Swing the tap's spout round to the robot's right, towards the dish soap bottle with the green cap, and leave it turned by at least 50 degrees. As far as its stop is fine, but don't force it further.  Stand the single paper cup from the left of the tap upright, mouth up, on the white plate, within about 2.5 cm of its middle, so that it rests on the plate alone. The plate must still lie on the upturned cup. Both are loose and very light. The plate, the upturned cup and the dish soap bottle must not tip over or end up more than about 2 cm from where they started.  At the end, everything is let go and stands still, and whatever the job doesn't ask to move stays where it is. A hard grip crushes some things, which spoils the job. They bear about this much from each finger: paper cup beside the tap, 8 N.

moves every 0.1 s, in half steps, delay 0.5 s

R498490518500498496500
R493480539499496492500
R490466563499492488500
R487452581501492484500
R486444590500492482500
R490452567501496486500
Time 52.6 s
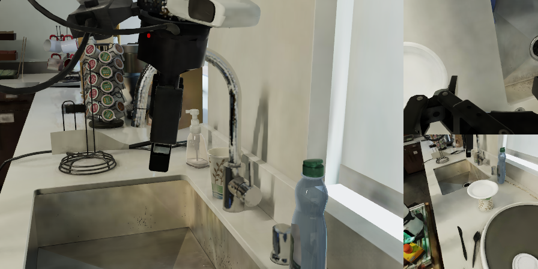C514 R488546382485598516493483598088e382464346

R490454565501496486500
R492454567501494484500
R493450579501494484500
R492456569501496486500
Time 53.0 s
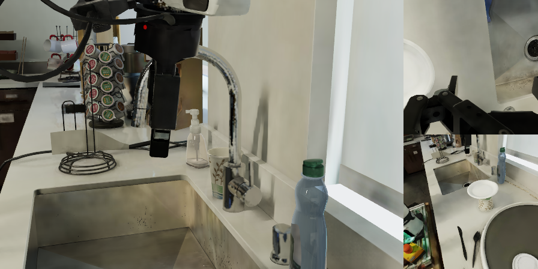C514 R487543390489598515488483598088e380464346

R492454571501496486500
R493454573501494484500
R493450581500492482500
R494458569499494484500
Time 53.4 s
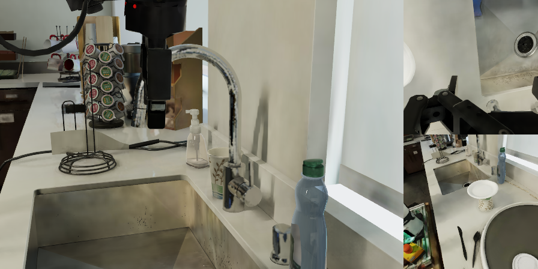C514 R485537400495599515482484597088e377464346

R494458571499494484500
R494458571497494484500
R495454581496494482500
R498462568497496484500
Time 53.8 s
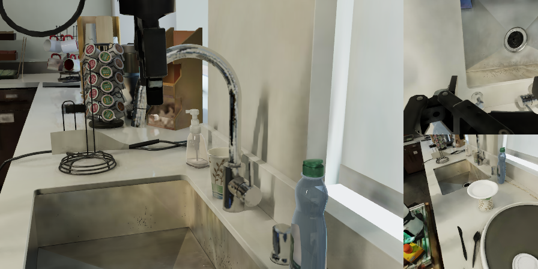C514 R483532411501599516477485596088e375464347

R500464572499496484500
R503464578499494484500
R502462586499494484500
R503468574497494486500
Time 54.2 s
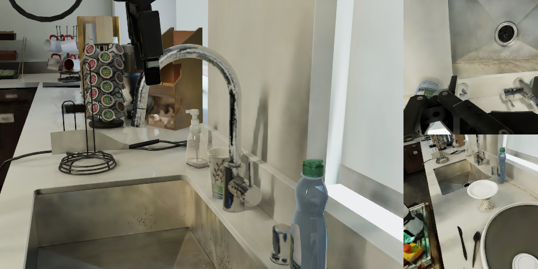C514 R481527422507598516472486595088e375464348

R503468578497494486500
R504468584499494486500
R504464594499494484500
R505470580499496486500
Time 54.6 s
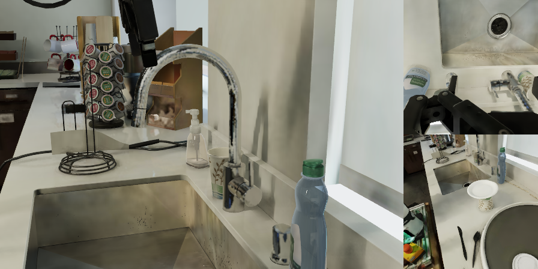C514 R479522433513598517467488594088e374464349

R503470582499494486500
R504470586499494486500
R503466596501494484500
R503472582501496488500
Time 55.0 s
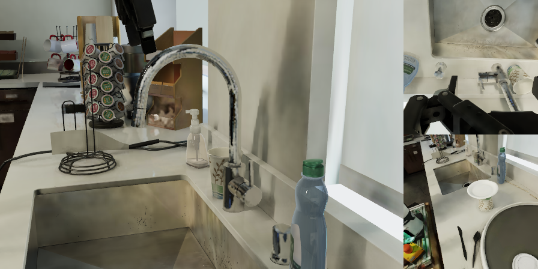C514 R477518444519597517462491592088e377464351

R503474582501494488500
R505476578501496488500
R505476574499496488500
R504478570499496490500
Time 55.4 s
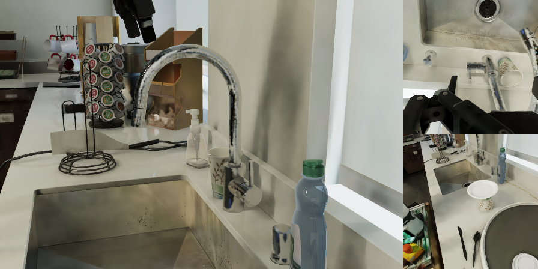C514 R476514455525595517458495591088e380464354

R505480560501496492500
R506482546
R507484537
R507486534499500494500
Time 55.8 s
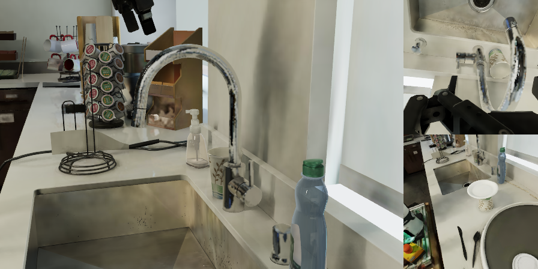C514 R475512465530594518455497589088e383464358

R505486532
R503488532
R503488530500500496500
R503488528
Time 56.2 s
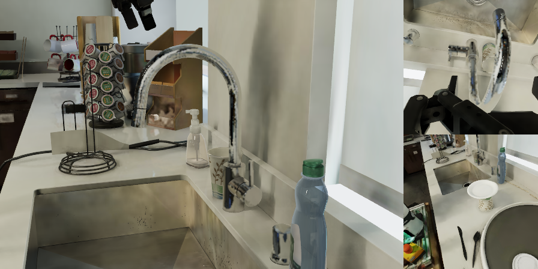C514 R474510473532593519452499588088e387465361

R504488524
R504490518
R505492512
R505492508
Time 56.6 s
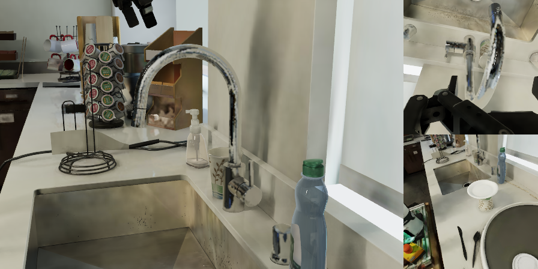C514 R474509476534592519451499587088e389465362

R503492506
R503492506
R500494504
R500496502
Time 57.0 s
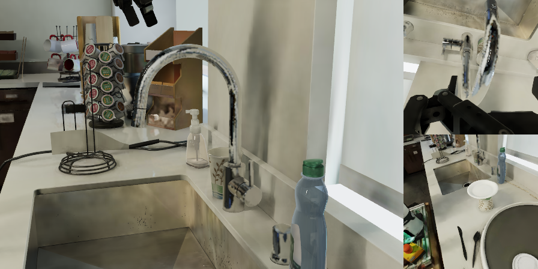C514 R474509479534592520451499587088e390466363

hold
hold
hold
hold
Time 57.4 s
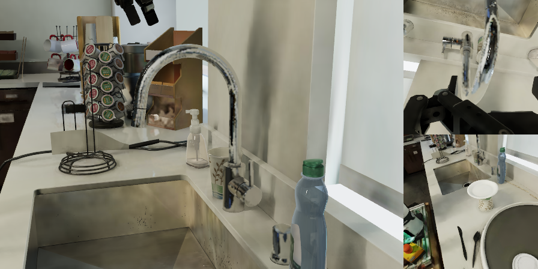C514 R475508479535592520451500587088e391466364

hold
hold
R508520503
R517538509
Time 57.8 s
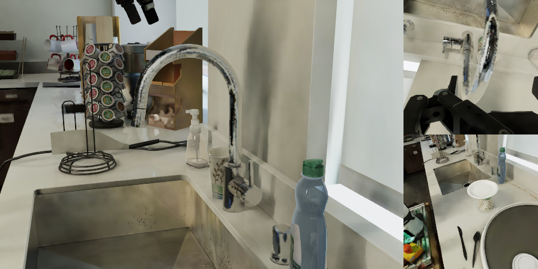C514 R475507479535592519452500588088e391466364

R528564516
R536582521
R534576521
R538580519
R540580519504498496500
R535566513504500496500
R535558491504498496500
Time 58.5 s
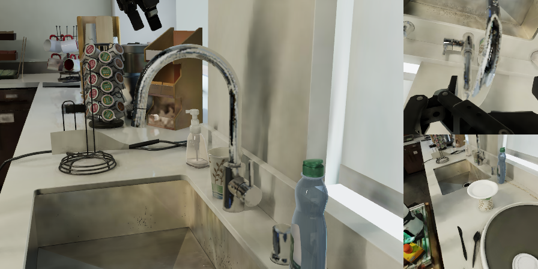C514 R477512480534592518452501588088e393467366

R537548469504498498500
R537530442504494496500
R535516425504490496500
R536504408504480498500
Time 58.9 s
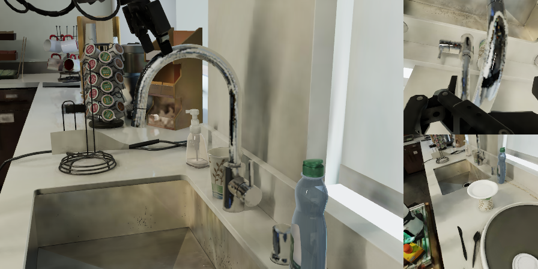C514 R481524484534592518451501587088e398468368

R537498398504474498500
R532494405504474498500
R548494403504474496500
R558494404504472496500
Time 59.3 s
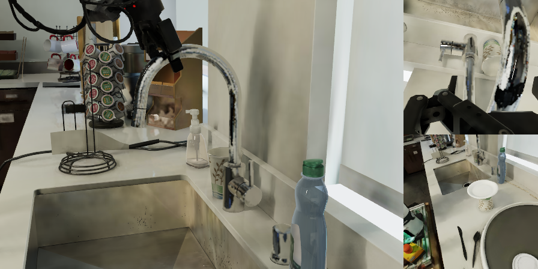C514 R487531482534592518451501587088e400468369

R560496412506472495500
R573496417506472495500
R581496422506470495500
R580496431505472493500
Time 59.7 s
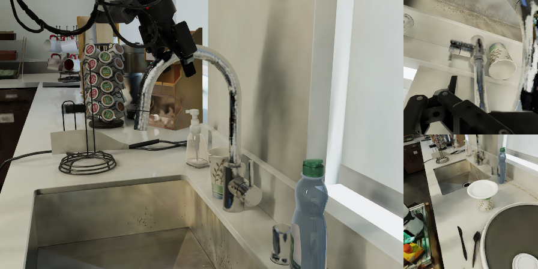C514 R492532473531592522441501581088e397467365

R581496442506474495500
R578496457506476495500
R573496467504478498500
R568496474504482498500
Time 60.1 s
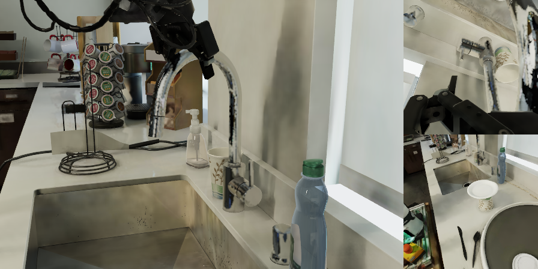C514 R500532463527593526430500572088e397466362

R560496479504486500500
R553496483504488500500
R547496486504490500500
R545494486506492499500
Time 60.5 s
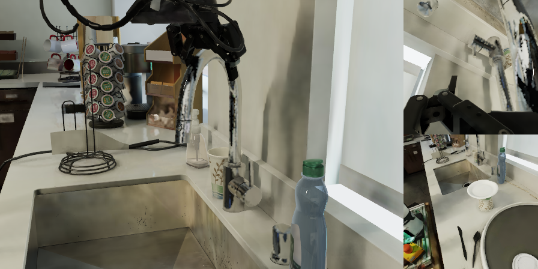C514 R509532456525592530422501562088e399467361

R543494486506492499500
R543494486506492499500
R541494486506492497500
R537494487506494497500
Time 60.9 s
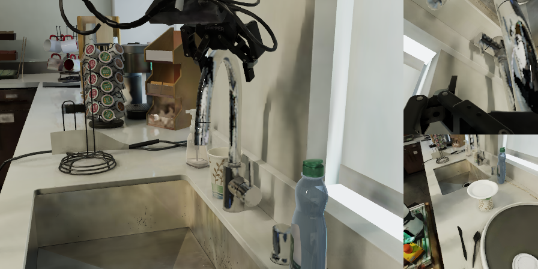C514 R515532454523592531418501557088e403468362

R531494489506498499500
R525494490
R521494490
R521494490
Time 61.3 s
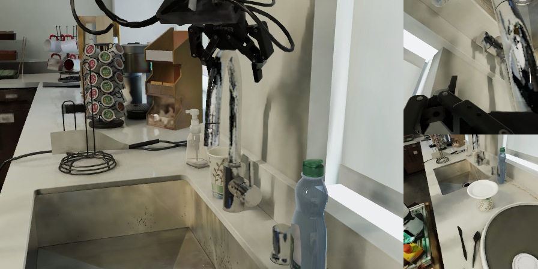C514 R518532453521592532415501553088e406469363

R519492490
R519492490
R515492491
R509492493
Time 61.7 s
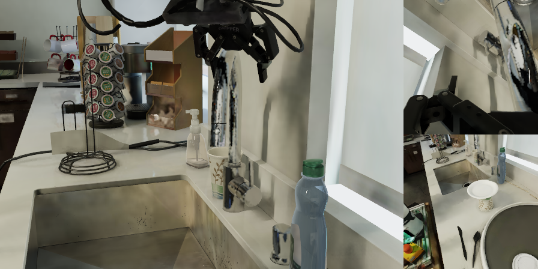C514 R520532453521592532415501552088e408469363

R506494495
hold
hold
hold
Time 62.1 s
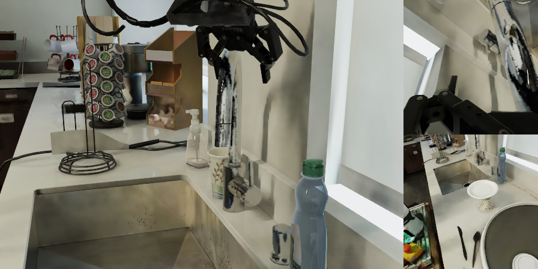C514 R521532452520592534415499552088e408470363

hold
hold
hold
R496500500
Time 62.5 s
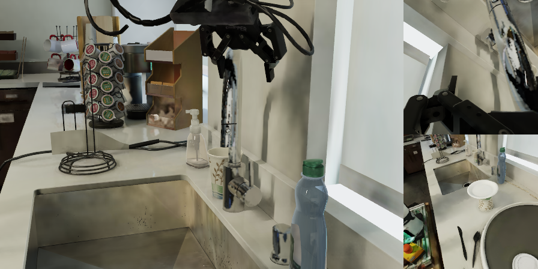C514 R523532451520592535415499552088e409470363

R496500500
R494500501
R494500501
R494500501
R494500501
R494502501
R494504501
R494506501
R494506501
R494506501
R494506501
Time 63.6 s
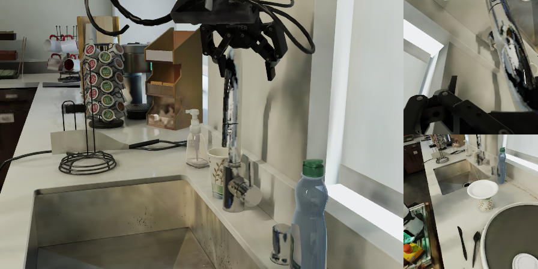C514 R523531451521591535415500552088e409470363

R496504500
R496502502
hold
hold
R490482495
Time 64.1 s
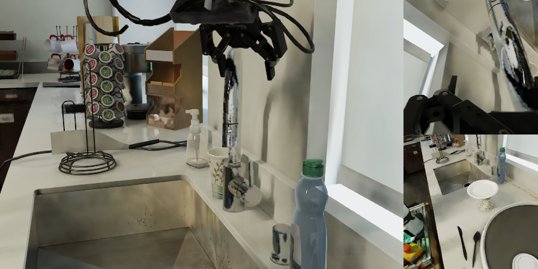C514 R523531451521591535415500552088e408469363

R483464487
R466430475500504500500
R449402464498508502500
R432408482498516502500
